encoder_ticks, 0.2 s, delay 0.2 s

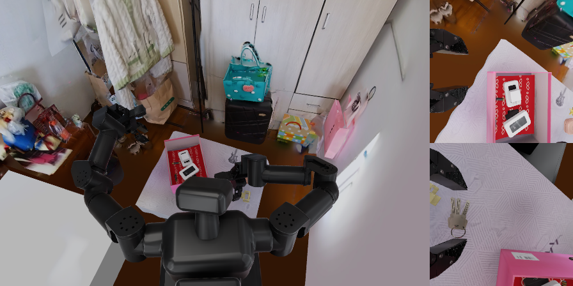R joints -76 -53 97 -131 -19 53 49, 313 -105 45, -9 26 -96, 95 31 0, 58. L joints -71 45 -57 -61 3 22 -86, 587 316 170, 8 -42 -90, -98 -19 0, 25. Camera -184 -10 1304, 53 -2 -84, -3 -100 1
1185,1446,3153,562,1832,2652,2601,58,1236,2556,1395,1349,2081,2299,1075,25

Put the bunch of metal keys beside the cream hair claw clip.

1202,1336,3188,421,1853,2674,2563,17,1236,2556,1395,1349,2081,2299,1075,26
